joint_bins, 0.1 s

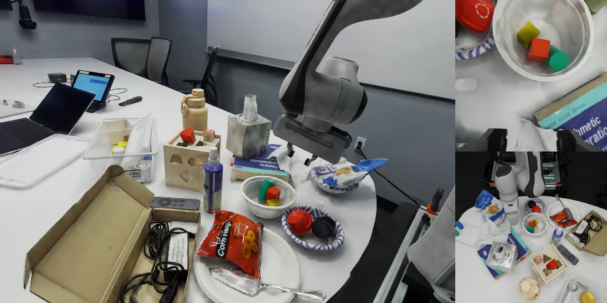R joints -1 10 2 -158 53 177 -109, 387 -55 128, 18 5 -98, 96 20 18, 41. Camera 81 568 459, 62 -64 -44, -70 -71 6

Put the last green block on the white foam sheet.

116 129 141 129 134 130 116 133
